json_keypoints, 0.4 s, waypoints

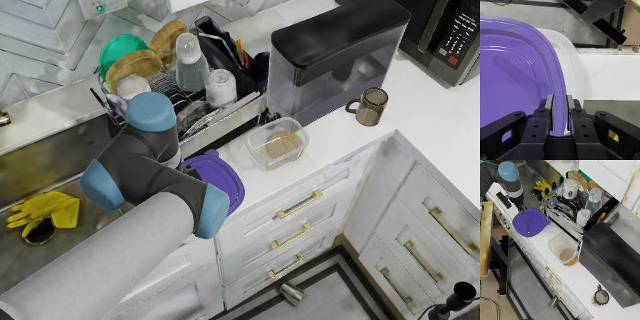R 441 -31 353, -3 3 -100, -59 81 5, 12. Camera 25 -220 1144, 56 5 -83, 8 -100 0
{"arm": {"points": [444.3, -34.9, 472.9, 450.1, -43.7, 352.3, 431.2, -17.8, 353.8]}}

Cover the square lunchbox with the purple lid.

{"arm": {"points": [426.8, -10.5, 452.8, 430.6, -16.6, 332.6, 418.5, -0.7, 333.0]}}
